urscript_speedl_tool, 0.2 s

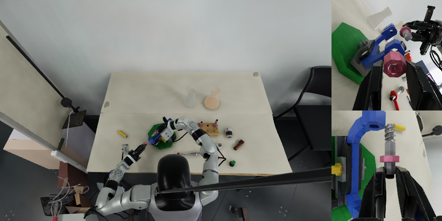R -65 916 447, -78 62 7, -52 -72 46, 12. L -148 950 367, 68 -2 73, 40 -82 -40, 24. Camera 1053, -2 85 53, 100 3 0

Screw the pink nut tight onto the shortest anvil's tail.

speedl(in_tool([-0.016, -0.029, 0.028, -0.02, 0.05, 0.03]), a=5) # right
rq_move(255) # right
speedl(in_tool([0.000, 0.000, 0.000, 0.00, 0.00, 0.00]), a=5) # left
rq_move(255) # left
